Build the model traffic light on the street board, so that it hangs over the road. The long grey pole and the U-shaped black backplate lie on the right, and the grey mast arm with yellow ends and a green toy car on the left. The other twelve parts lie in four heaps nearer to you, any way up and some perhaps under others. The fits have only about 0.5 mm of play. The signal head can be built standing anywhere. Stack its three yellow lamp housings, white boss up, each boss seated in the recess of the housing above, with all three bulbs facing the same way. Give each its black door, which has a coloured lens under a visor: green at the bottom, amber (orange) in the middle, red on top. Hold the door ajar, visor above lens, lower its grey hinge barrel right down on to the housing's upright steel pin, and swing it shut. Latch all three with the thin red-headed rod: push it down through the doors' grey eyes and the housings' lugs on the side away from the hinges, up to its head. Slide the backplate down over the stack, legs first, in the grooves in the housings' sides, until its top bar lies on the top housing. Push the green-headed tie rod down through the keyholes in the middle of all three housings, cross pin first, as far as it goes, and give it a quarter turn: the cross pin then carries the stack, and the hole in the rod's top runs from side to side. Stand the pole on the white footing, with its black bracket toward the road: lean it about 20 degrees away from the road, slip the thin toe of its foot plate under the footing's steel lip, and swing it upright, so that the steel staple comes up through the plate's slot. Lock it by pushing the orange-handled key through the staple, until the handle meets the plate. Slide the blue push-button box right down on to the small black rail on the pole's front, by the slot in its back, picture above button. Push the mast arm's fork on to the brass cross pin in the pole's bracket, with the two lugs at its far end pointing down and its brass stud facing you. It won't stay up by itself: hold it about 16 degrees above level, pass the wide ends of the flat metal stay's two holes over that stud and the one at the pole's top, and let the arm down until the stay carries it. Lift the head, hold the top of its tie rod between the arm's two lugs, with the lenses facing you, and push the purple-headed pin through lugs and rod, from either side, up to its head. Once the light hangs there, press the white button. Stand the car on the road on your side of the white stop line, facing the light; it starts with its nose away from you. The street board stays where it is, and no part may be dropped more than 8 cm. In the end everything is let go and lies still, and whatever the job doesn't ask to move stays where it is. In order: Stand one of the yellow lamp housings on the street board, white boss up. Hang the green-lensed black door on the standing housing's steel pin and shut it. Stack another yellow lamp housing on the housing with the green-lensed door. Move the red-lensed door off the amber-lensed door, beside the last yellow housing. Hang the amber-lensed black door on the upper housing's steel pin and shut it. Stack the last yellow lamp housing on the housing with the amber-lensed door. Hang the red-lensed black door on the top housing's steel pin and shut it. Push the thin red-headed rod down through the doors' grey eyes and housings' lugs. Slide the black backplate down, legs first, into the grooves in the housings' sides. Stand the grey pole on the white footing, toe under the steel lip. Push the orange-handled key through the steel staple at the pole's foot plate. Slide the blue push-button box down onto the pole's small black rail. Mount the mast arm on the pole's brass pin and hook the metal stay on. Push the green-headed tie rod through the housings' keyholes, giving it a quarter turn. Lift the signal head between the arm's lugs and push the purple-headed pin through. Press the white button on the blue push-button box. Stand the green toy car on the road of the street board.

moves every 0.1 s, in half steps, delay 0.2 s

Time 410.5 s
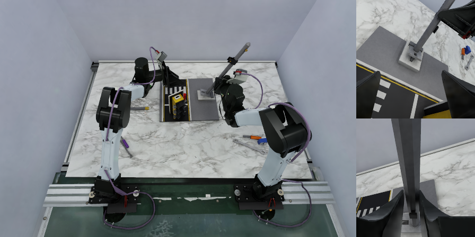C560 R551673406497501600593536502018 L507677409596505527525448418085

R496500502498500492490
R496500502498500492490
R496500502499500494490
hold
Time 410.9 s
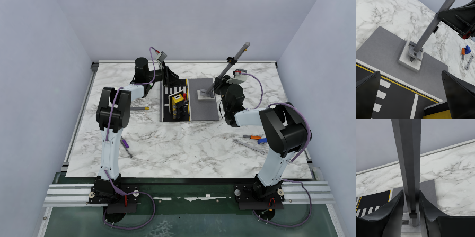C560 R551673406497501600594534503018 L507677409596505527525448418085

hold
hold
hold
hold
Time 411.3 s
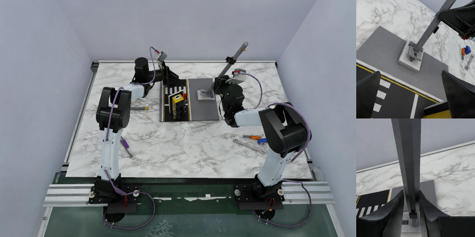C560 R550673405496500600595532503018 L507677409596505527525448418085

hold
hold
hold
hold
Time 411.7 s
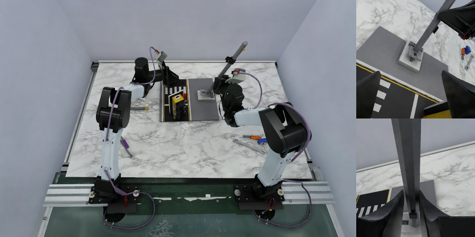C560 R550673406496501600595532503018 L507677409596505527525448418085

R497502499499502498490
R495502498499502494490
R488500497500502487490
R481500498499502480490
R479500497500500478490
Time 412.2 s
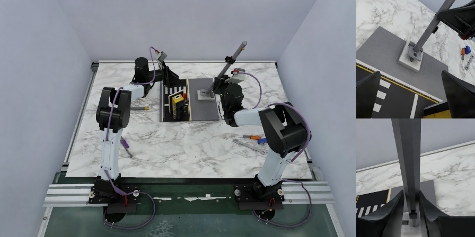C560 R550673406497501600595530503018 L507677409596505527525449418085

R477502498501500475490
R477504498501500475490
R474504497501500475490
R475506499500500473490
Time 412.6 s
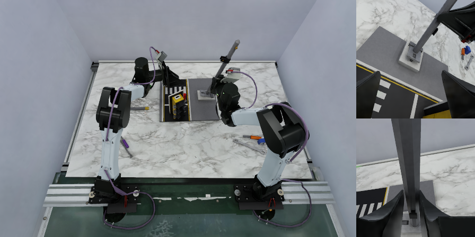C560 R546673406497501600598520503018 L507677409596505527525449418085

R475506499501500475490
R477508498501500475490
R477508498500500478490
R486508498501500484490
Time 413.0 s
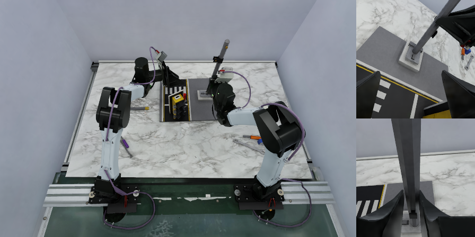C560 R542673406497501600600507503018 L507677409596505527525449418085

R493506499500500491490
R497506499
R499504498
R499504498
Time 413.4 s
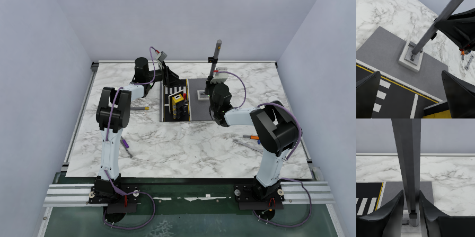C560 R541674405497501600600501503018 L507677409596505527525449418085

R499504498
R499504498
R500504500
R500504500
R500504500
